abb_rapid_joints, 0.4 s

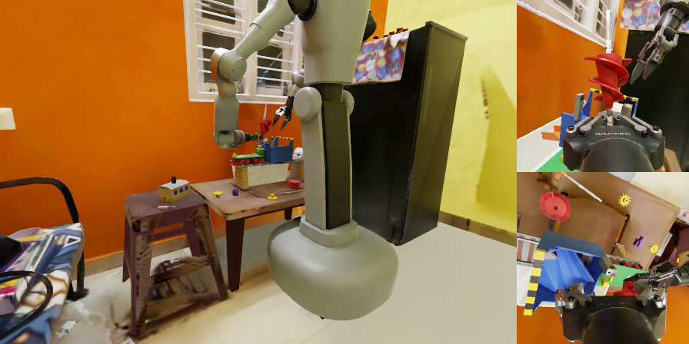R joints -10 56 -74 119 -66 7 -58, 311 34 359, 28 36 -89, -33 90 27, 87. L joints 63 -44 23 -62 -54 -42 55, 342 120 302, 32 -94 -8, -93 -33 14, 10. Camera -814 885 450, 81 -53 -25, -54 -84 1
T_ROB_R: MoveAbsJ [-9.6,56.2,-74.2,118.8,-65.8,6.5,-57.6], vmax, fine, tool0;
T_ROB_R: g_MoveTo 86.8;
T_ROB_L: MoveAbsJ [62.6,-44.0,23.2,-61.5,-54.0,-41.8,54.6], vmax, fine, tool0;
T_ROB_L: g_MoveTo 9.5;

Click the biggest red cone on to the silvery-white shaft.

T_ROB_R: MoveAbsJ [-13.3,55.4,-79.3,116.7,-72.7,5.1,-55.0], vmax, fine, tool0;
T_ROB_R: g_MoveTo 88.0;
T_ROB_L: g_MoveTo 0.0;
